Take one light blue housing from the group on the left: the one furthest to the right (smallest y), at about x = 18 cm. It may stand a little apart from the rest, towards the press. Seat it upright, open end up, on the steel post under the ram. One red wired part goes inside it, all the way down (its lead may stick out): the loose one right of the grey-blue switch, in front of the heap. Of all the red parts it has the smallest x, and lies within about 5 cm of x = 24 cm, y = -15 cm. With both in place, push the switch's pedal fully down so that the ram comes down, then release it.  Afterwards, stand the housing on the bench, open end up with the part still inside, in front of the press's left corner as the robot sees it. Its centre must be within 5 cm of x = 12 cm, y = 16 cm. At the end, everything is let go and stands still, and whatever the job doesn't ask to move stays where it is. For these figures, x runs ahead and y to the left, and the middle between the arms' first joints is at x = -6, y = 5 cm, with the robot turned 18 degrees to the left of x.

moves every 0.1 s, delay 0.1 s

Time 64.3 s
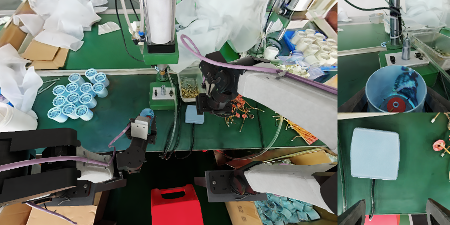C566 R539625308501600509600499503060 L480625301516509598599498484051

L472535487500484503490
L478528491501488503490
L481526493501492504490
L483526496500494505490
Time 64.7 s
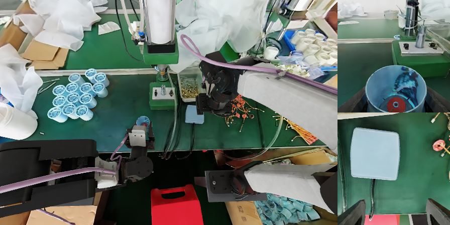C566 R539625308501600509600499503060 L476632298506509599600496495051

L485525497500496506490
L488521497500497505490
L488520496500498506490
L489519497500498505490
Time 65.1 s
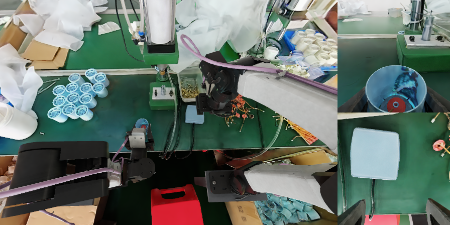C566 R539625308501600509600499503060 L475636298504509600600497497051

L490519497500498505490
L490519498500498505490
L489517498500498505490
L489514498501498505490
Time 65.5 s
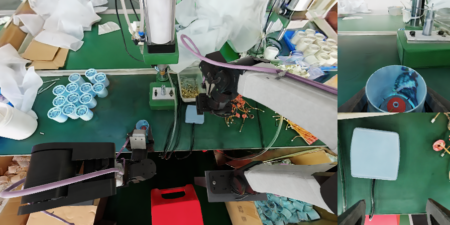C566 R539625308501600509600499503060 L475639298503509599600496497051

L489511498501498505490
L489510498501498505490
L489509498500499506490
L489510498500499507490
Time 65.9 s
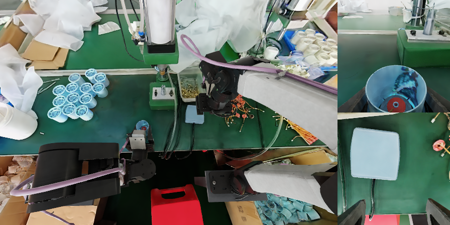C566 R539625308501600509600499503060 L475639298503509600600494497051

L490509498500499507490
L492507498500499505490
L495503499
L498501500
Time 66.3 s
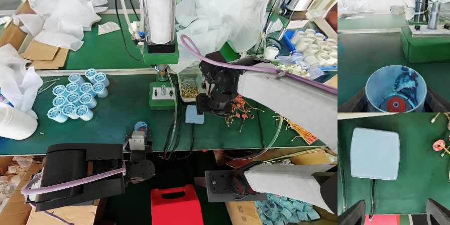C566 R539625308501600509600499503060 L473641297502509600600499498051

hold
hold
hold
L499501500500500501526
L499501500500500501526
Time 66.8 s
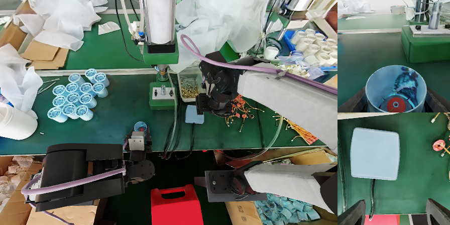C566 R539625308501600509600499503060 L473641297502509600600499498058

L499501500500500501518
hold
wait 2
L500489496497500500500
L500478492494501500500
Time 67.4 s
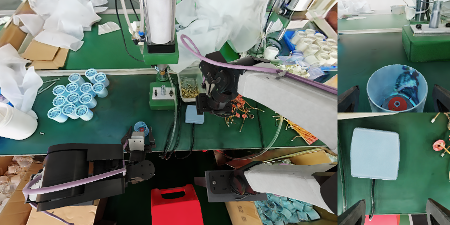C566 R539625308501600509600499503060 L472642297501509600600502498075

L501462487491501499500
L500456483488501499500
L496468483487502503500
L492477484486502507500
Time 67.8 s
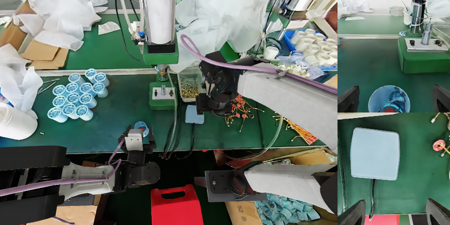C566 R539625308501600509600499503060 L475627294503515599600494497075

L489487488488501507500
L490496493492500506500
L491505496494500506500
L495504497496500503500
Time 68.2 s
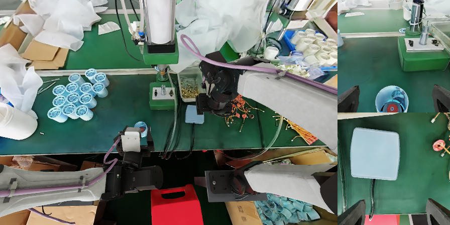C566 R539625308501600509600499503060 L472624291503522597600500497075

L499501498497500500500
L502499498
L503498498
L503497499
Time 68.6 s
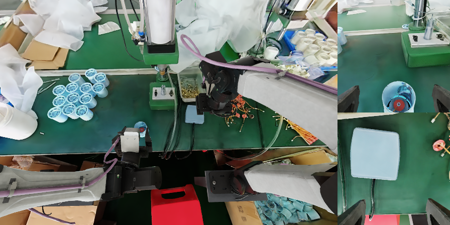C566 R539625308501600509600499503060 L472625290502525597600501497075

L502497500
L501497500
L501497500
L501498501
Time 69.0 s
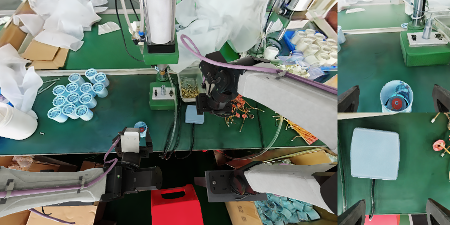C566 R539625308501600509600499503060 L472624290503525597600500497075

hold
hold
hold
hold
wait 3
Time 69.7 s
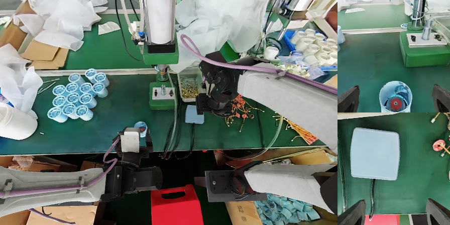C566 R539625308501600509600499503060 L472624290503525597600499497075

hold
hold
hold
hold
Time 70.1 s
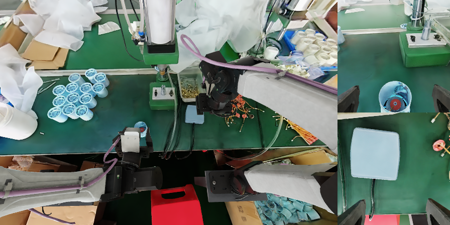C566 R539625308501600509600499503060 L473624290503525597600500497075

hold
hold
hold
hold
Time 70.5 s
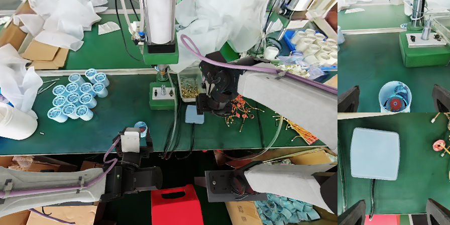C566 R539625308501600509600499503060 L473624290503525597600500497075

done
